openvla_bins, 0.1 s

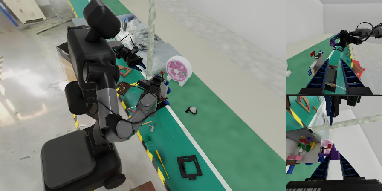R 103 -117 1185, 21 -60 77, 17 -76 -63, 30. L -2 -180 1257, 66 61 -44, -74 39 -55, 37. Camera 1081, 1 -69 -73

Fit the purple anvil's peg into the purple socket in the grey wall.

127 139 143 127 124 131 0 114 130 142 135 118 121 97
